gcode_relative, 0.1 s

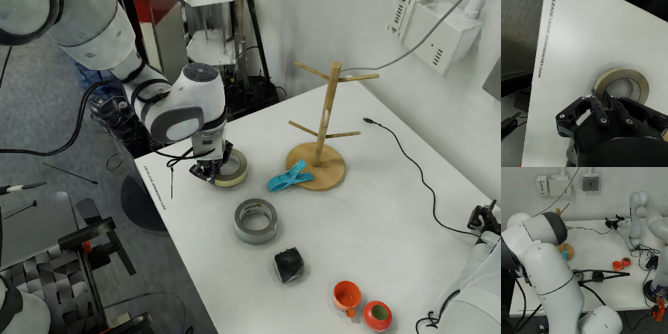R 503 197 26, 1 0 -100, 94 35 1, 20. Camera 288 -407 865, 29 55 -78, 88 -47 0

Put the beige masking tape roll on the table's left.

G91 G1 X-0.3 Y-0.1 Z0.3 A0.0 B0.0 C0.0 S0.1
